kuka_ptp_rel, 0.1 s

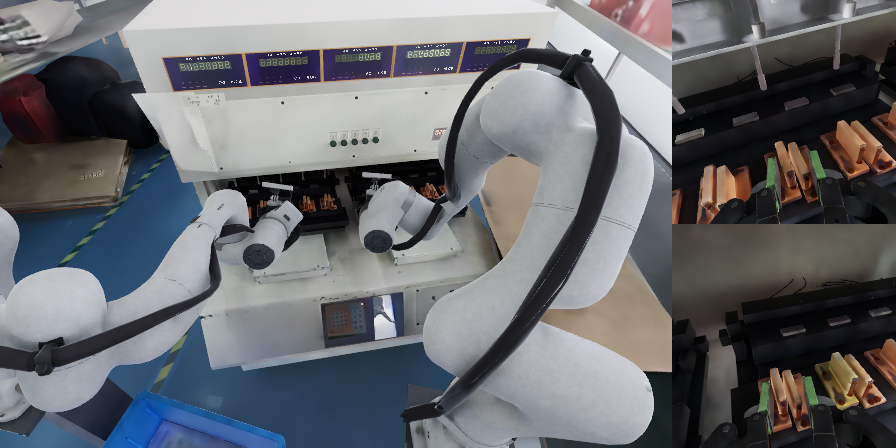R joints -17 42 40 -126 -161 123 145, 640 -233 69, 93 11 -35, 14 -99 6, 32. L joints 64 -89 -113 -117 -12 174 -89, 542 38 67, 92 13 -36, 14 -99 -1, 32. Camera -229 -271 772, 71 13 -70, 18 -98 0

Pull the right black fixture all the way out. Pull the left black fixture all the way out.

R: PTP_REL {A1 0.02, A2 0.03, A3 -0.02, A4 0.23, A5 0.27, A6 0.28, A7 -0.01}
R: GRIP(23.0)
L: PTP_REL {A1 0.12, A2 0.01, A3 0.00, A4 0.07, A5 0.01, A6 0.06, A7 0.03}
L: GRIP(23.2)
